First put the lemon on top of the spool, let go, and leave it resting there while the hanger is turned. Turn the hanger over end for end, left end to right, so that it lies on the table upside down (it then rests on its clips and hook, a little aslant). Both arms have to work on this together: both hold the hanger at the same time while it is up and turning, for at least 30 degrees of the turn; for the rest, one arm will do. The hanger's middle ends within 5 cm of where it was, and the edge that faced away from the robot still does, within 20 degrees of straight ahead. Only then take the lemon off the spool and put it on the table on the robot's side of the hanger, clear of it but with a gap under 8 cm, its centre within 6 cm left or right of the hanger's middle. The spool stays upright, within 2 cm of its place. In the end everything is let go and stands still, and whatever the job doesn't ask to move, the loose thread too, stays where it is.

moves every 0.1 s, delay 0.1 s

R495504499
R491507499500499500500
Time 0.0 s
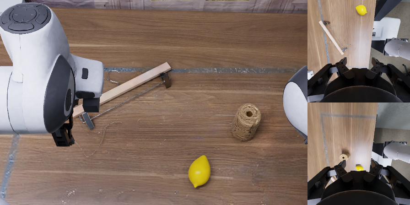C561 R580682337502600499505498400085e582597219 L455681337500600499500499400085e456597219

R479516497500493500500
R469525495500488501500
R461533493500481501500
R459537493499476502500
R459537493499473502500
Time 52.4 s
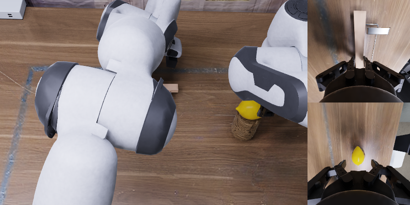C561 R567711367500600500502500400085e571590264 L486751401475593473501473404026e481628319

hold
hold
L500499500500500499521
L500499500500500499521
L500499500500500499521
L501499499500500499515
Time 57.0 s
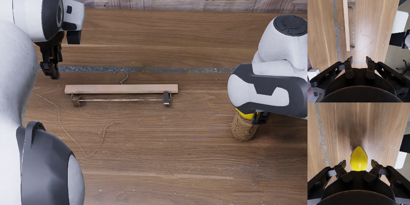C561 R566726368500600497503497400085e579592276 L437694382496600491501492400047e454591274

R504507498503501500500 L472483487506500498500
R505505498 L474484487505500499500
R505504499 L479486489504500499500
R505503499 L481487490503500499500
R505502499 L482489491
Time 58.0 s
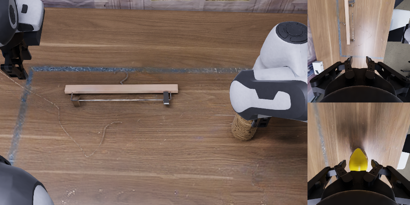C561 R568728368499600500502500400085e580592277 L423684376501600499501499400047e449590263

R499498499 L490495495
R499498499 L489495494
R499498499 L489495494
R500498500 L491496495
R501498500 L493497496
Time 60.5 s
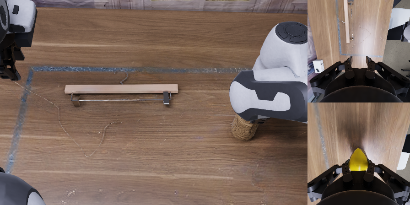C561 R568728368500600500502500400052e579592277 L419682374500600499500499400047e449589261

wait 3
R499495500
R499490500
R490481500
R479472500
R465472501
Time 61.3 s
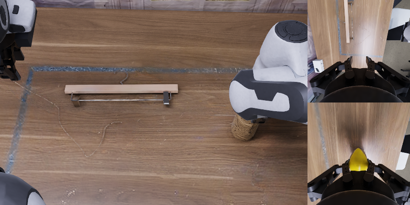C561 R567726367501600499502499400052e578591275 L419682374500600499501499400047e449589261

R455474502
R450479503
R447486503
R447490503499502503490
R447493504499502503490
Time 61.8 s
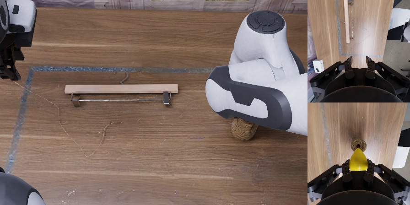C561 R552718367503600501503501400052e573591270 L419682374500600499501499400047e449589261

R461496505499501503490
R460499507498501503490
R458502508498500503490
R451503509497501504490
R458505508497500504490
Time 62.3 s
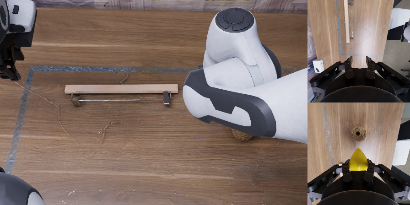C561 R538715367504600502502502400052e571591270 L419682374500600499501499400047e449589261

R455507508497500505490
R453508509497500504490
R448509509497501504490
R456508508496501504490
R454510508496501505490
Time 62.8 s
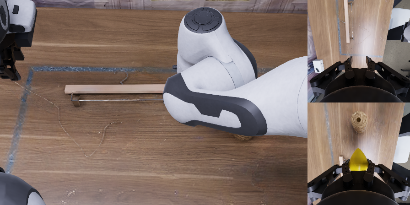C561 R524715367504600503502503400052e572592276 L419682374500600499501499400047e449589261

R453511509496500504490
R448512510496500504490
R457512509496501504490
R455515509496501504490
R455518510496501503490
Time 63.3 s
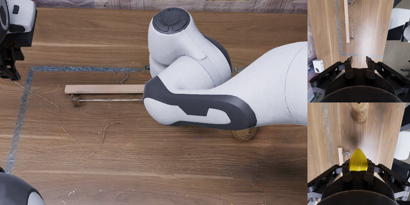C561 R509715367503600503502503400052e572595285 L419682374500600499501499400047e449589261

R450520510496501503490
R459518509496501503490
R458522510496501503490
R459526511496501503490
R454529511497501502490
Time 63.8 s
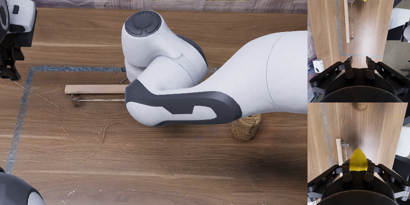C561 R495719368502600503503502400052e570600294 L419682374500600499501499400047e449589261

R463526510497501502490
R464533509496501502490
R466539510496502502490
R465545511497502501490
R472538510497502501490
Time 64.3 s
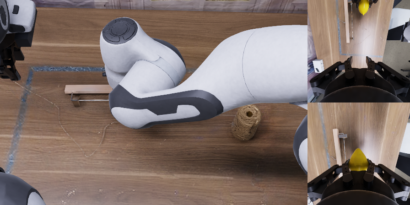C561 R484726368501600502503502400052e566606303 L419682374500600499501499400047e449589261

R475544510497501502490
R481546510498501502490
R484547511
R486542510499501503490
R487539509499501503490
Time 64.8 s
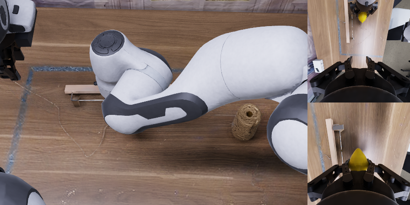C561 R478737369502600501503501400052e561614310 L419682374500600500501500400047e449589261

R489534509499502502490
R491530510
R491528509
R492526509
R492524509
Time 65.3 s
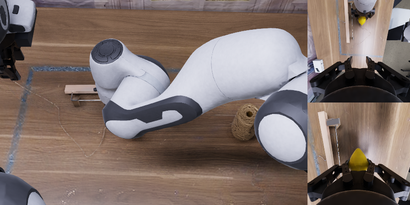C561 R477745369502600500502500400052e558618313 L419682374500600500501500400047e449589261

R493524508
R493524508
R493524508
R492522508
R492519508
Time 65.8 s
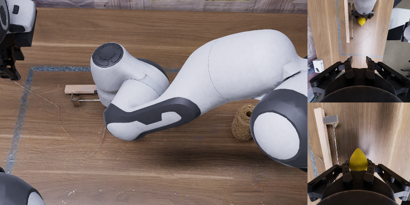C561 R477748369502600500502500400052e558620314 L419682374500600500501500400047e449589261

R492517508
R493515508
R494515508
R495514507
R496511504
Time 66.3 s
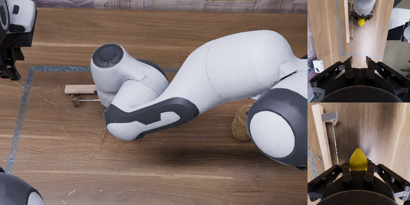C561 R476751370501600500501500400052e557622316 L419682374500600500501500400047e449589261

R497506502
R498501501
R499497500
R501496499
R502497498
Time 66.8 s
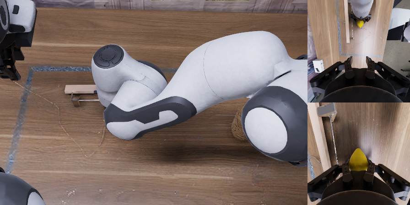C561 R475753371500600500501500400052e556624318 L419682374500600500501500400047e449589261

R503497498
R503497499
R503497499
R503497499
R503497499
R503497499
R503497499500499500522
R503497499500499500522
R503498498500499500522
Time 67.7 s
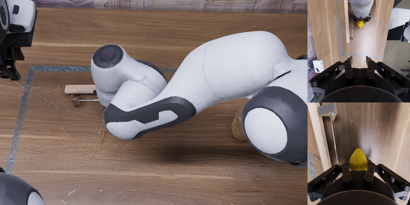C561 R475753372500600500501500400055e556624317 L419682374500600500501500400047e449589261

R503499498500499500516
R503500498
R502501499
hold
hold
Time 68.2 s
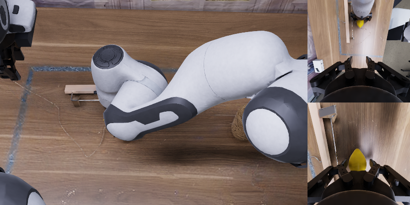C561 R475752371500600500501500400074e556623317 L419682374500600500501500400047e449589261

hold
hold
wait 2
R499495500
R499489500
R499473499
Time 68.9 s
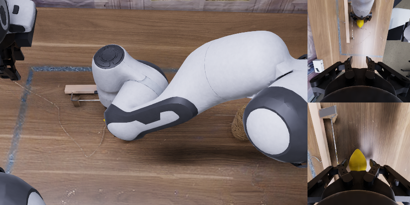C561 R476752371500600500502500400074e557623317 L419682374500600500501500400047e449589261

R498458498
R497440495
R496427492
R492425489497501499500
R489427488497501499500
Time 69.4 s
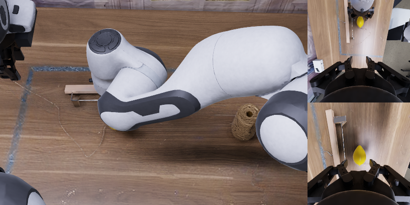C561 R473736372499600502502502400074e559616312 L419682374500600500501500400047e449589261

R489445489497501499500
R489461491497500499500
R492480494497500500500
R494493495496501500500
R495499496495501500500
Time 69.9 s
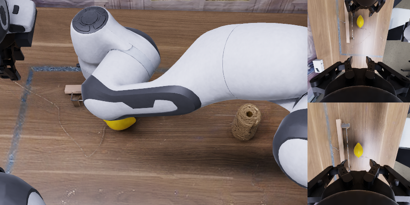C561 R471718370500600504502504400074e560608304 L419682374500600500501500400047e449589261

R495500496495501500500
R495499497496501500500
R494499497496501501500
R494499498497500501500
R494500499
